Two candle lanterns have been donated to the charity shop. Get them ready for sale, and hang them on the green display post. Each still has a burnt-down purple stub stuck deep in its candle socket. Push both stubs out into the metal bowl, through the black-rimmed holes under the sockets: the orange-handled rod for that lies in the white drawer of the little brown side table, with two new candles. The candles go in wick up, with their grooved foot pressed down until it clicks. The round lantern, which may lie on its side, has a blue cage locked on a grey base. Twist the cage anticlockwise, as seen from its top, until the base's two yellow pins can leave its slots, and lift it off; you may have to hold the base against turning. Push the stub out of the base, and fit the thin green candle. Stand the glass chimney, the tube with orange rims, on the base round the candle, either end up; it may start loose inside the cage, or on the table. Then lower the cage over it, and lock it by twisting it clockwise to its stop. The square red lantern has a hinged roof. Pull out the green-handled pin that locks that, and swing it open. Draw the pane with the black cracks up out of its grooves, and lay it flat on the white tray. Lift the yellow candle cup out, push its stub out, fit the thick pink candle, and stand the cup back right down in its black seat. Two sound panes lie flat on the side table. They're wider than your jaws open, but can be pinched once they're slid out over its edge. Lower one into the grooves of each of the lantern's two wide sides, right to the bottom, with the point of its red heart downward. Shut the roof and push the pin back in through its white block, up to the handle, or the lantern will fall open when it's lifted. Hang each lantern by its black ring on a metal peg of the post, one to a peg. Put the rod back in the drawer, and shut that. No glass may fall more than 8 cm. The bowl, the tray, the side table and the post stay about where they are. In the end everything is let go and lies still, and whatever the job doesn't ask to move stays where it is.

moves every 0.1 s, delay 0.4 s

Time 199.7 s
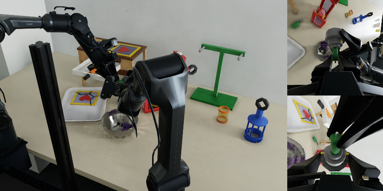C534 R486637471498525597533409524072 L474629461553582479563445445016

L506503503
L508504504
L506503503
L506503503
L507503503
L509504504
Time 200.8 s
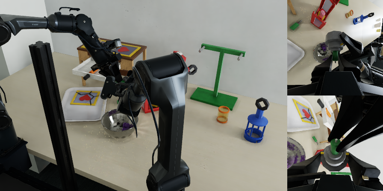C534 R486637471498525597533409524072 L477631463552583478563446445017

L504502503
L504501503
L503501502
L503501502
L503501502
L503501502
R498499500 L502501502
R498499500 L502501502
R497499500 L501501502
R497499500 L501501502
R497499500
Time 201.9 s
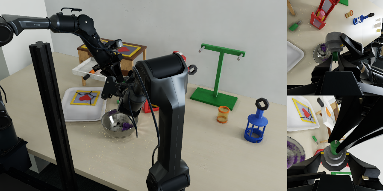C534 R487638471499525597534409524072 L478631463552583478563446445017

R497499500 L500500500500500501490
R497499500 L500499498
R497499500
R498499500
R498499500
R498499500
R498499500 L499499499500500500514
R498499500 L499499499500500500507
R498499500
R503500501 L498499497
R503500501 L498499498
R503500501 L498499498
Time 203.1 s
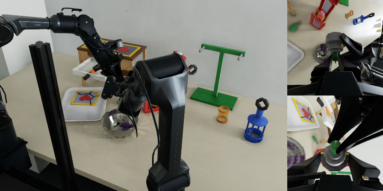C534 R486638471498525597534409524072 L478632463552583479563446445021

R503500501 L498499498
R503500501 L490491498
R502500500 L482483497
R503501500 L476476497
R505504500 L471473495
R507505500 L479484502504498497518
R506504500 L489495511509495492518
R517515496498506503490 L495504515512493491510
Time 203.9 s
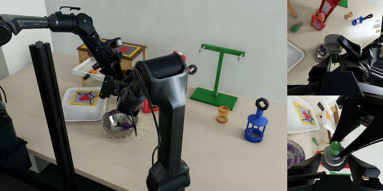C534 R484636471496524597533409524072 L477629464553582480563446444024

R526525493497509506490 L499507517513494490500
R534533490496511510490 L500505516512494490500
R525526492497509508490 L500502510508497493500
R526522492498509510490 L499503510510496493500
R529520491499511512490 L498505512512494491500
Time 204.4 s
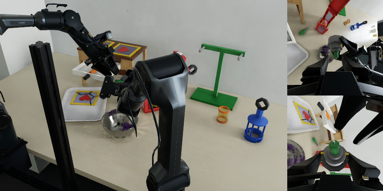C534 R487638471499525597535409523072 L472626467561579493562446443040

R527517491499510511490 L497504511511495492500
R527515492499511513490 L495505511513494492500
R528513494500512516490 L492506511516493491500
R531514497500515518490 L486510512519491492500
R531515498500516519490 L481511514520489493500
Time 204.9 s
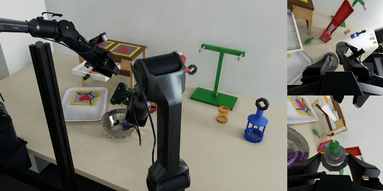C534 R498647468508528596549415521072 L472629473569572508562448441040

R530519499500516519490 L475511514521488496500
R531523499501517520490 L471511513521488498500
R532525499501517520490 L465510509521487501500
R533524498501518520490 L461508506520487503500
R534521497501517519490 L456508506520486505500
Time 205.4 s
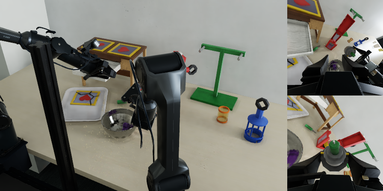C534 R508651466518531593569428511072 L468633478573560532564456438040

R533518498502517519490 L454507507519485506500
R533516498502517519490 L457507511518485507500
R532516498502516519490 L459508515517485509500
R531518497501516520490 L465509520515484511500
R530521496500516520490 L470512523513484512500
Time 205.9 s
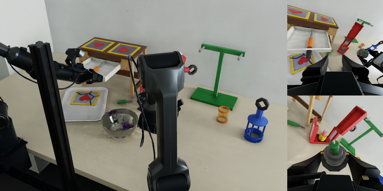C534 R521660466531537587585448492072 L453638482563548561576475441040

R529524495500516520490 L482511516508490509500
R529525495500516519490 L490507507504495506500
R528525495500516519490 L496505501
R526522495500515518490 L498504499
R518518496500511514490 L499504499
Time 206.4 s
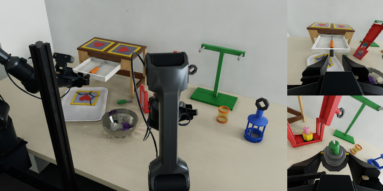C534 R536665465541544579591474467072 L438641490540538584591498458040

R514517496500508511490 L499505498
R511517497500506509490 L500504498
R509516497499505507490 L500504499
R505516498499504505490 L500502499
R502515498499502503490 L500502499
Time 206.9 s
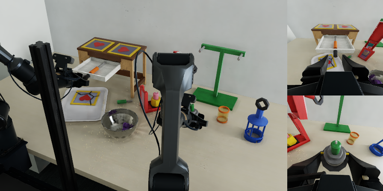C534 R545671464546551572587492450072 L438641490538537585591500459040

R500515498
R501513499
R502512499
R502510499
R502506500
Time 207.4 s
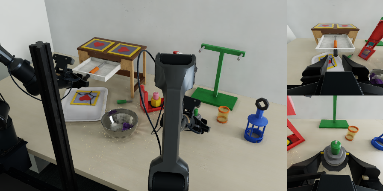C534 R548676463546555570584498446072 L437642490538538585591501459040

R501503500
R501502500
R501502499
R501502499
R501502499
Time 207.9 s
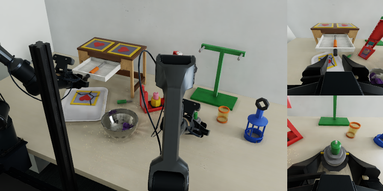C534 R548680463546555570584498446072 L437642490538538584591501459040

R501502499
hold
hold
hold
hold
hold
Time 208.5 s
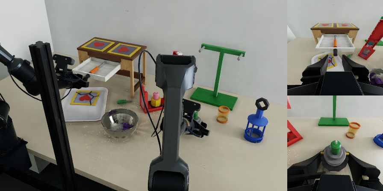C534 R548680463546555570584499446072 L437642490538538584591501459040

hold
R500501499499500501523
R500501499499500501523
R500501499499500501520
R498501500
R498501500
R498501500
R498501500
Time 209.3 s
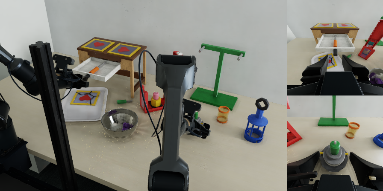C534 R549680463546554570584499445092 L437642490538538584591501459040

R492492489 L503502506
R485483479 L506505512
R482480472500500499500 L508506516
R488486478499500500500 L512506520
R495491486 L515506523
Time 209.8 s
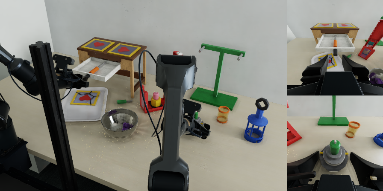C534 R548680463546555569584499445094 L437642490538538584591501459040

R504490499498500504478 L512503517
R510488507497499507478 L509500509
R520486516494498511488 L505497504
R524485523493497512500 L504497502
R527485526492496512500 L503497502
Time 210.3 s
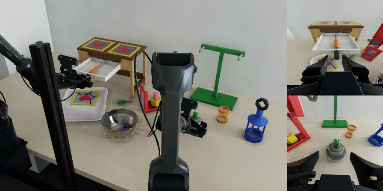C534 R543672457544555571585501447089 L440646497537539584591503459040

R518491517494497509500 L504497502
R522494512492499508500 L503497502
R528497509490501508500 L502498501
R524499506491502506500
R514503501493501504500
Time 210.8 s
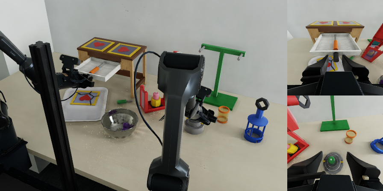C534 R553666466533566567585510448073 L441646498538539584591502458040

R505507499496501502500
R503507499497501502500
R503505500
R503504500
R504504500498501501500
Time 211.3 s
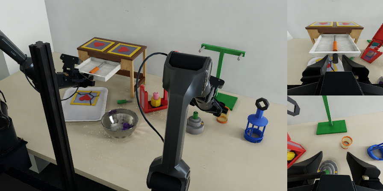C534 R560663469530573562584511447073 L441646498538538584591502458040

R513503501494503502500
R520503501491504502500
R521503500491505502500
R519504499491505501500
R515505499491505501500
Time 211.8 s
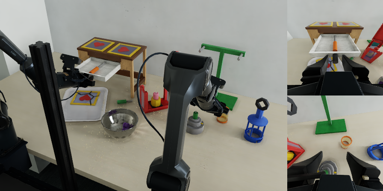C534 R561664469529575560583511446073 L441646498538538584591502458040

R513506499492505500500
R512506499493504500500
R511506499494504500500
R510505499494504501500
R510505499494504501500
